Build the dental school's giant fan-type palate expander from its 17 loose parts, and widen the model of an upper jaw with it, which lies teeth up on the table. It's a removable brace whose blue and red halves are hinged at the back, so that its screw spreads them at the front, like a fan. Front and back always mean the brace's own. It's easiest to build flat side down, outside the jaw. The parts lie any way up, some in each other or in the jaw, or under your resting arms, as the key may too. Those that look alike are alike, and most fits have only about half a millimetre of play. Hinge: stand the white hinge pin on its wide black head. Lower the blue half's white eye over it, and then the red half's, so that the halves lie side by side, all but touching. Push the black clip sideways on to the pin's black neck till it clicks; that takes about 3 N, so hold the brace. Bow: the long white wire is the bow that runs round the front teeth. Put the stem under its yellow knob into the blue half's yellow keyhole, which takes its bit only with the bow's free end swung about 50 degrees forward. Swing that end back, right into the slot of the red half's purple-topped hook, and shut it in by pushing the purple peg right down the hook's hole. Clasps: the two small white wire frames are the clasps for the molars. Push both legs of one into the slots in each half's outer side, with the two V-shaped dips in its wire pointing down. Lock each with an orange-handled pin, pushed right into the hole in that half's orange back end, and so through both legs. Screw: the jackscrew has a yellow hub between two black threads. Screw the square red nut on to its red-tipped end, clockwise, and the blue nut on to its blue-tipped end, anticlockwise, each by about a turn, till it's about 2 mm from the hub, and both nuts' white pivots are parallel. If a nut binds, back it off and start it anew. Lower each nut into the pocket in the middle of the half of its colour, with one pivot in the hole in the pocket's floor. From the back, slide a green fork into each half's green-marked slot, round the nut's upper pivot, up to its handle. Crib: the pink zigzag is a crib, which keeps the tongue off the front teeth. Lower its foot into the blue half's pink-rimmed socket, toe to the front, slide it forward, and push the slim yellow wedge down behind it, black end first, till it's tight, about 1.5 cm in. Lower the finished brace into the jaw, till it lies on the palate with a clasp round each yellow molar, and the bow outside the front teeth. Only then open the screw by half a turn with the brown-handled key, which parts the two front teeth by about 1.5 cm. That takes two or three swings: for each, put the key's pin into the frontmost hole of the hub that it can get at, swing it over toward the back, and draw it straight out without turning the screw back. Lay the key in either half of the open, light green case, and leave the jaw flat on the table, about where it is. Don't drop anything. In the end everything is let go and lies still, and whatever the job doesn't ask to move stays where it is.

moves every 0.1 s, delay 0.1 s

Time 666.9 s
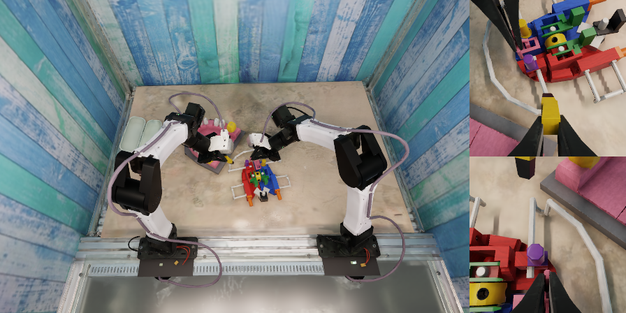C560 R510720369429569486480499598004 L487706361564576495490502401011

R500503501
R500502501
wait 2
R501502500
R501503501
R501503501
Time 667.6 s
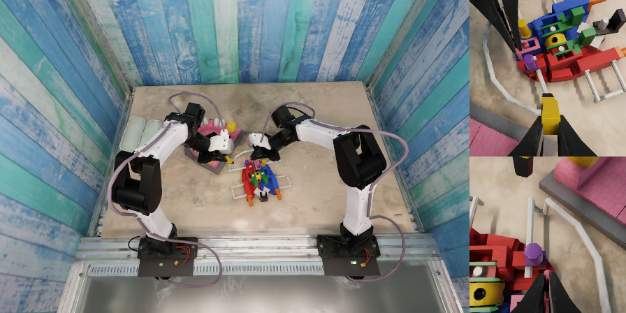C560 R510720370428568486479498598004 L487706361564576495490502401011

R501503501
R501502500
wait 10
R501501500500500499514
hold
R501501500500500499496
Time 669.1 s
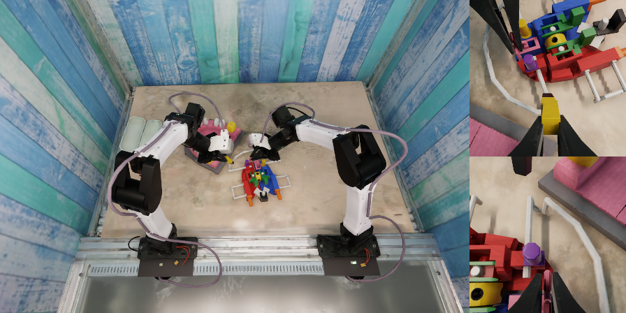C560 R510721370428568487479497598017 L487706361564576495490502401011

R501501499499500499490
hold
hold
hold
hold
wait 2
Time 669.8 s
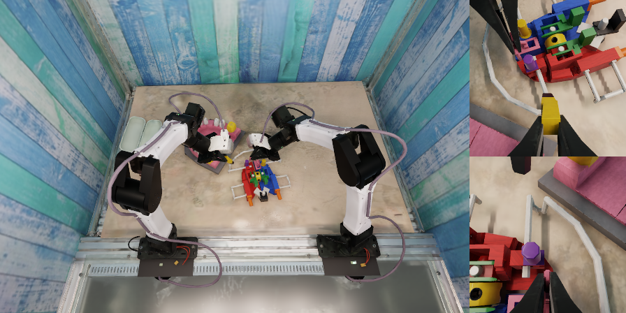C560 R510721370428569486479498598005 L487706361564576495490502401011

hold
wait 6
R500500500500500500520
R500500500501500500520
R500499500500500501511
hold
